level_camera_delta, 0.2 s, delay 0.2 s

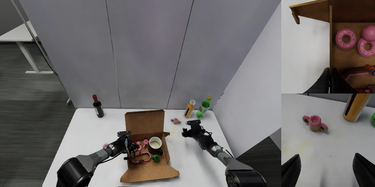R 332 807 473, -4 66 75, 99 -8 13, 67. L -79 853 352, -2 97 26, 99 0 11, 3. Camera 945, 1 71 71, 100 -1 0

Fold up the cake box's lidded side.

R441476520522465501499 L498500500500501501497
